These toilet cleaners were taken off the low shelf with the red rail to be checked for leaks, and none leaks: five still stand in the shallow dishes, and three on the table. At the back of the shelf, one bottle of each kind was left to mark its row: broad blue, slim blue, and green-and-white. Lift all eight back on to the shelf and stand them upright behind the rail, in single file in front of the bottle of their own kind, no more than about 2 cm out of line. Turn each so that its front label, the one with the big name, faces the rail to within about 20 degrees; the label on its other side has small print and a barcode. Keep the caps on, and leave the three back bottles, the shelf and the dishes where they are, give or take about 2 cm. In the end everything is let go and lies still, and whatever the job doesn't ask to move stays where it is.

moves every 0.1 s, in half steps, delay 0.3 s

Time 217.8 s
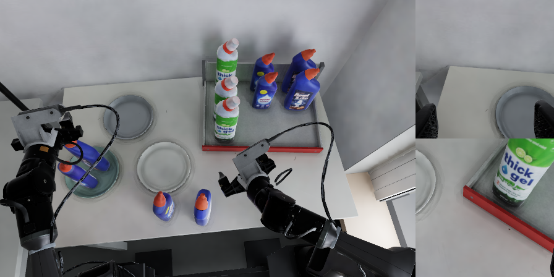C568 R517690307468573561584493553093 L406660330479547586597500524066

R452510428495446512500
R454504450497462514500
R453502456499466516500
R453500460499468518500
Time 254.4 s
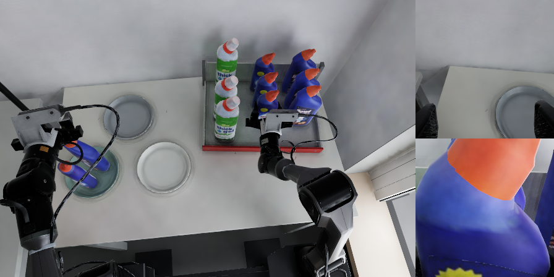C568 R546713369503520598600500497068 L406660330479547586597500524066

R502494502
R502494502
R502496502
R501492486 L495518486494502500500
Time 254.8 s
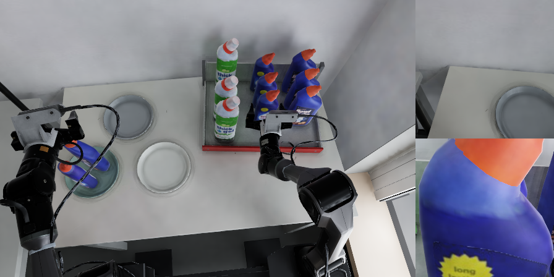C568 R546714368502522597600500498093 L406660330479547586597500524093

R498488470 L492538469488502497500
R502486456 L492560453482504497500
R506484450 L494570445480506494500
R510484453 L496568448480506494500
R523478458500500500500 L496568448483508493500
R533474463498496500500 L496572446483508493500
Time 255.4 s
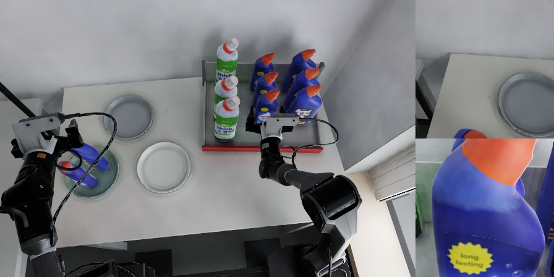C568 R545712363501522597600501498093 L404665325480552583597501523093

R535478469496496500500 L500568452483510493500
R545478470492492499500 L502568452483512493500
R553476466488490499500 L502570450485514493500
R548482472488492499500 L507560458487514491500
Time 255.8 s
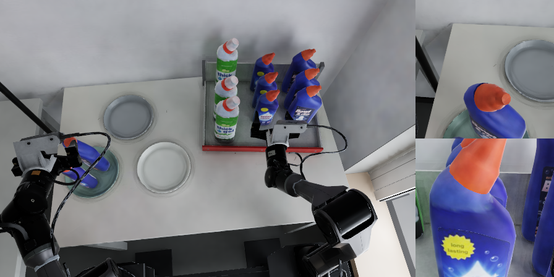C568 R549707356501521598600502499093 L402676316482559578598502521093

R551482470486492497500 L509560461489514491500
R555482466486494495500 L511562461489514489500
R551486468486496495500 L513558465491514487500
R551486468486500497500 L515558467493518485500
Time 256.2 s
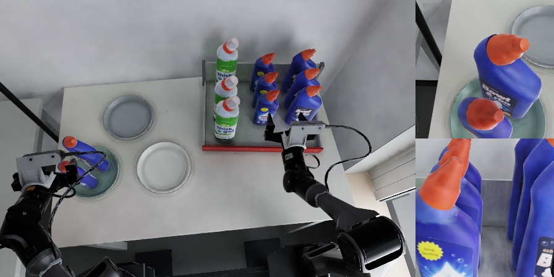C568 R556700352497523597600503502093 L399684308484565574598505517093

R557484466484504497500 L517556469495520486500
R555488470486506499500 L518552473495518484500
R557486470484510501500 L522550480497518482500
R559480471486512503500 L522546482500518478500
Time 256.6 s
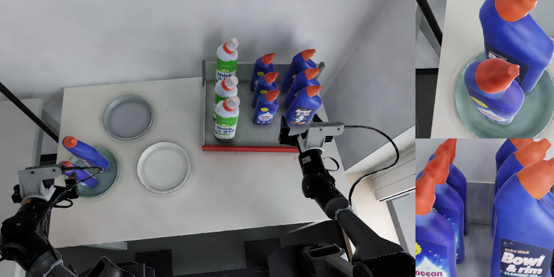C568 R565693345495527596600502504093 L397693301486569571599508513093

R554480474486514503500 L525540486502516478500
R553476470485516507500 L530526496504514478500
R555474466485518509500 L534514505506512476500
R549478470485516509500 L535510511506510476500
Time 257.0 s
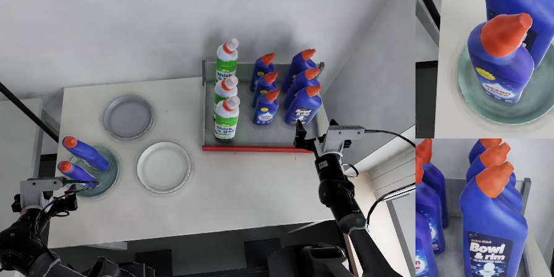C568 R574687339500532595600502499093 L394699295488571569599510507093

R547476468485518509500 L535508511506510476500
R549474466485520509500 L535508511506508476500
R545476468485520509500 L535508511506508476500
R547474466485522507500 L531506511506508480500
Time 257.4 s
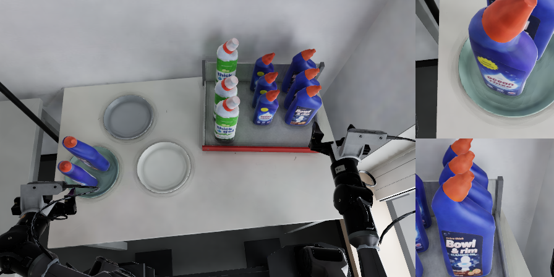C568 R582681333506535593600504492093 L394701294489572569599510506093

R549472464486522505500 L524502506503508486500
R553470464486524505500 L516502503503506492500
R553472466484524503500 L510500501
R551478470486524503500 L504500500
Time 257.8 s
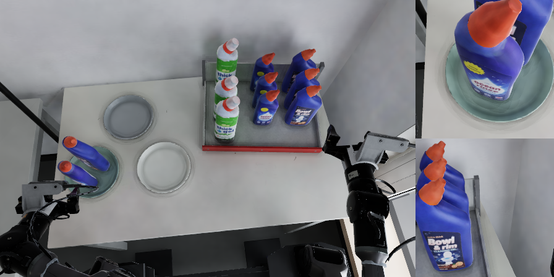C568 R589673325516539591598506481093 L397701295495571570600503504093

R546484476486522501500
R539490483488518501500
R533496491488514501500
R528500496490512503500
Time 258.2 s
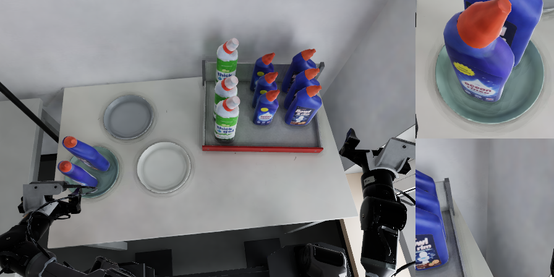C568 R597665317527542587595504468093 L398702295498571571600500502093

R524504500490512503500
R522506504490510503500
R522506506490510503500
R519506508490508501500
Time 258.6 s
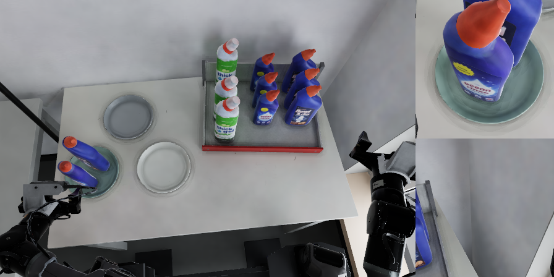C568 R601661313534543584592502462093 L398702295499571571600500502093

R519508508490508501500
R519510508490506503500
R515512509492504503500
R513514513492502503500
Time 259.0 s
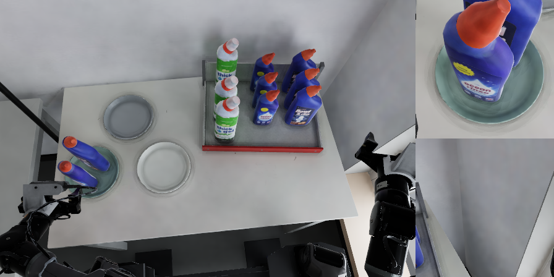C568 R603659311538543582591502458093 L398702295499571571600500502093

R509516519492502503500
R506518521492500505500
R506518521492502505500
R508520521490500503500
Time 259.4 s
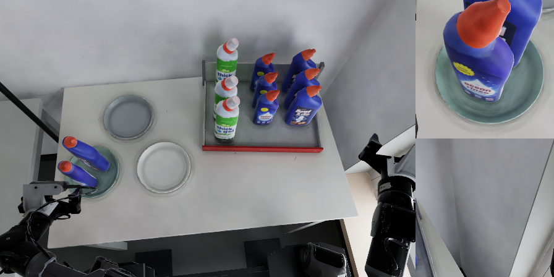C568 R604658309540543581589501455093 L398702295499571571600500502093

R507516517492500503500
R505514512494500502500
R501510508
R500504502
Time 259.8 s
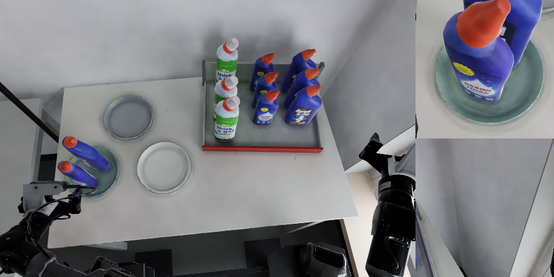C568 R605658310540544580589501455093 L398702295499571571600500502093

hold
hold
hold
L497506514498508500500
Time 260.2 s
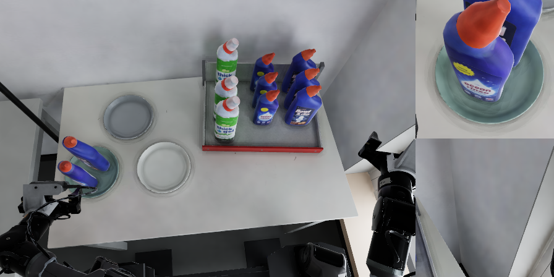C568 R605659311540546579589501455093 L398702295499571571600500502093

L494514528498518500500
L490526549498530502500
L485532563500534504500
L488524553500526506500
L494520548499520508500
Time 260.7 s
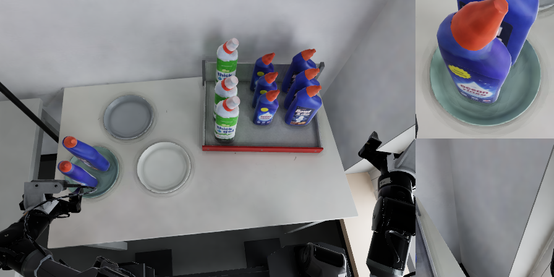C568 R605659311540546579589501454093 L398704297504571570600498496093

L501518542500514506500
L503518540500512506500
L503512534500510506500
L502506528502510506500
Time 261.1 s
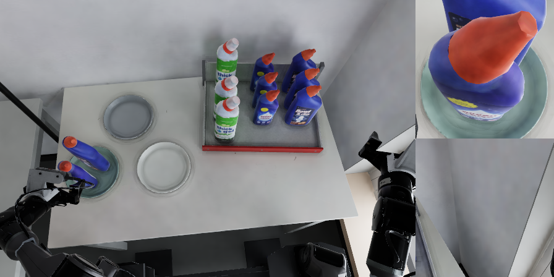C568 R605659311540546579589501454093 L397710305514572567598497482093

L504502522502508506500
L504500520502506506500
L507498519502504506500
L507496519502504506500
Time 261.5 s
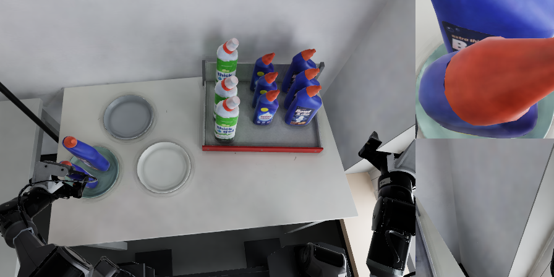C568 R605659311540546579589501454093 L397714310517573566598497478093

L507496517502504506500
L505494514502504506500
L503490510502504506500
L502488506502504506500
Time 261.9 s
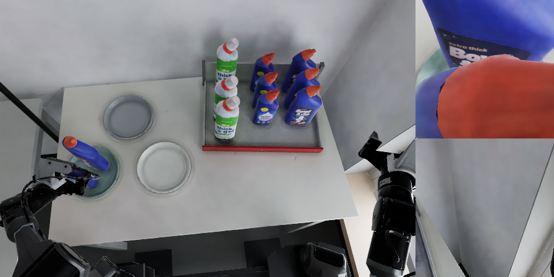C568 R605659311540546579589501454093 L398716313517574565597497478093

L502486504502504506500
L504486504502504506500
L504486504502504506500
L502488502502504504500
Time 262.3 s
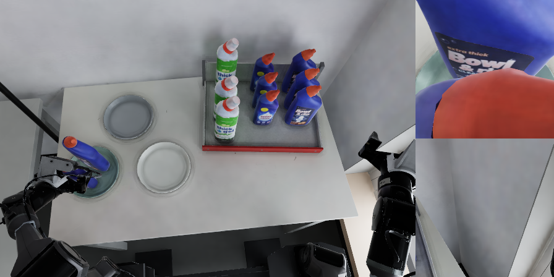C568 R605659311540546579589501455093 L398717314517574565597497477093

L500490498
L502492498
L504496498
L502498498
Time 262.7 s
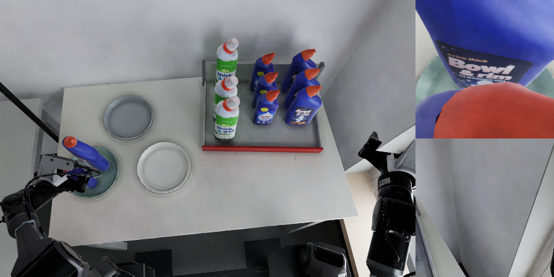C568 R605659311540546579589501455093 L398716315517574565597499476093

hold
hold
hold
hold
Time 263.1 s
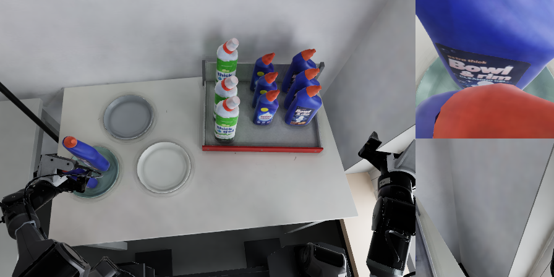C568 R605659311540546579589501455093 L398716314516574565597500476093

hold
L500500500500500500460
L500500500500500500460
L500500500500500500466
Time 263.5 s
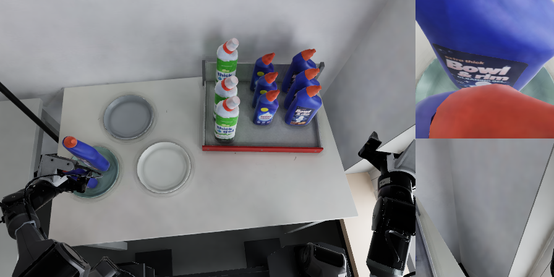C568 R605659311540546579589501455093 L398716314517574565597499475093

L502500500500500500478
L502500500500500500478
L500500500500500500478
L500484500
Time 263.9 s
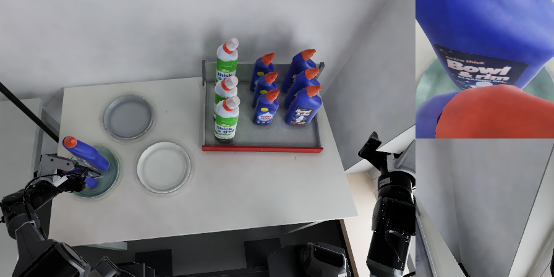C568 R605659311540546579589501455093 L398716314517574565597500475068

L500470502
L502448502
L499428508
L499428510506498500490
L497438510508498501490
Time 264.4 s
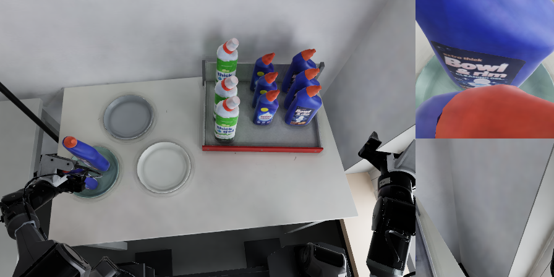C568 R605659311540546579589501454093 L399715314518575563597499475068

L495460508506496502490
L491472507506496502490
L489478507506496502490
L489480509508496503490
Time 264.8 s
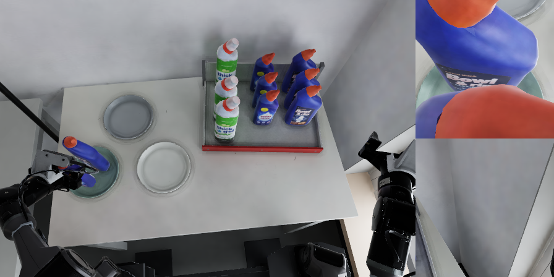C568 R605659311540546579589501454093 L400707314519575563596498473068

L489480511508496503490
L489480511508496503490
L489482511506496502490
L493486507506496502490
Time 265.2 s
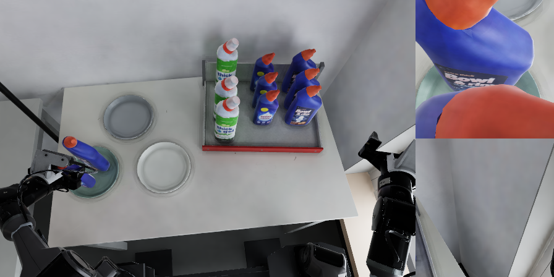C568 R605659311540546579589501454093 L400706313519575563596498473068

L496492506
L498496504
hold
hold
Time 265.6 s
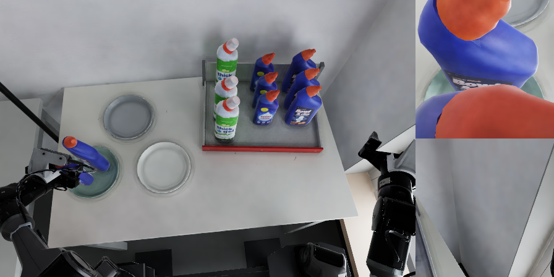C568 R605659311540546579589501454093 L399704314518574565596500474068

hold
hold
hold
hold
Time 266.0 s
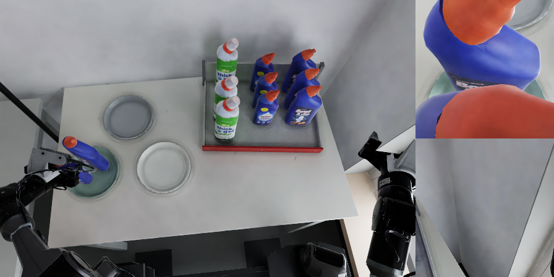C568 R605659311540546579589501454093 L398704315517574565597500475068

L519494489
L538486479500498498490
L561478471
L573478466498498498490
L575480466
L576484474496498498490
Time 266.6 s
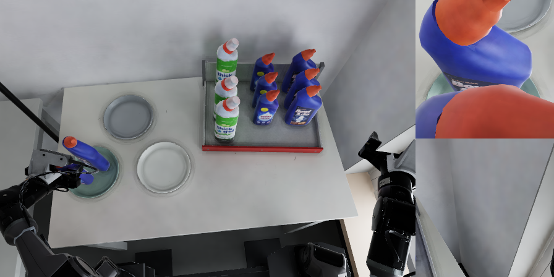C568 R605659311540546579589501454093 L401701313515573567597501477068

L576484484
L566490503
L550496522496498500490
L536500545498500504490
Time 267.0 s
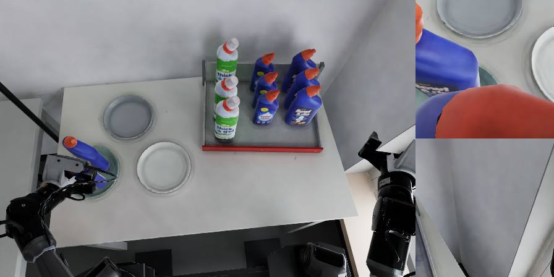C568 R605659311540546579589501454093 L414696308516572567597500477068

L531498563
L528496577502500506490
L527496586504500506490
L516496574503500508490
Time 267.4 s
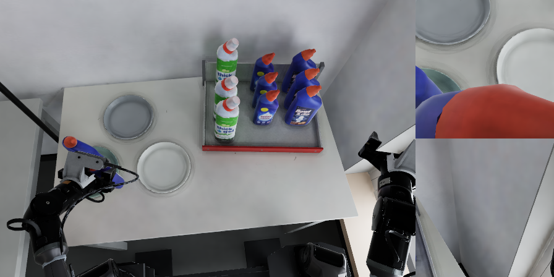C568 R605659311540546579589501454093 L427695310520573565596497473068

L516494576505498510490
L520492580507498511490
L523490584507498511490
L527488588509496511490
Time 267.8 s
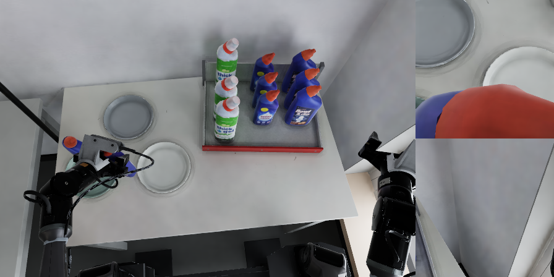C568 R605659311540546579589501454093 L434695319524574563595495470068

L529484593511496511490
L530482595513496511490
L532480597515496511490
L534478597517496511490
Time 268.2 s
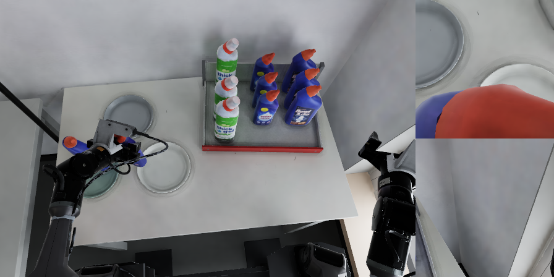C568 R605659311540546579589501454093 L441696328525576560595493469068

L534474597519496512490
L536474597521494512490
L538474597523494512490
L540472596525496510490
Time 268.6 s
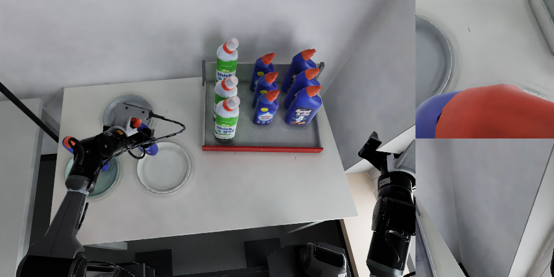C568 R605659311540546579589501454093 L451699341524578557595493470068

L543476594527496510490
L545476592527496508490
L541472586529498508490
L542476580529498508490
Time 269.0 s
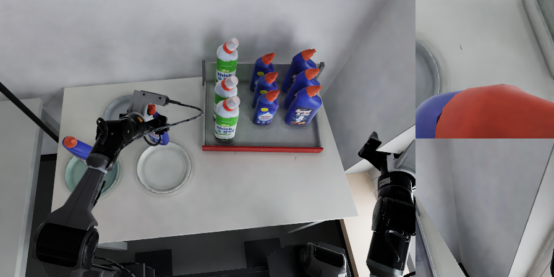C568 R605659311540546579589501454093 L459703351522580555596493472068

L542474576531498509490
L529462563534500507490
L514446549534504507490
L503430540534506505490
